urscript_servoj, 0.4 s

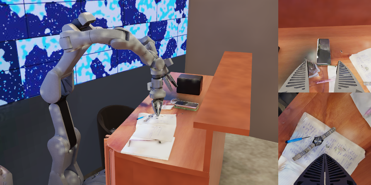R joints 53 3 -131 -81 33 -22 54, 487 35 39, 7 -9 -99, 67 74 -2, 0. L joints 51 73 -2 -124 -117 53 52, 524 310 137, 58 -6 -81, -8 -100 1, 95. Camera 966 -1674 837, -31 89 -34, 94 33 0
servoj([0.9294, 0.0505, -2.2782, -1.4093, 0.5682, -0.3824, 0.9427]) # right
rq_move(255) # right
servoj([0.8839, 1.2760, -0.0275, -2.1656, -2.0452, 0.9330, 0.8990]) # left
rq_move(53) # left

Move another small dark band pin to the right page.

servoj([0.9543, 0.0290, -2.2789, -1.4269, 0.5692, -0.3705, 0.9511]) # right
rq_move(51) # left
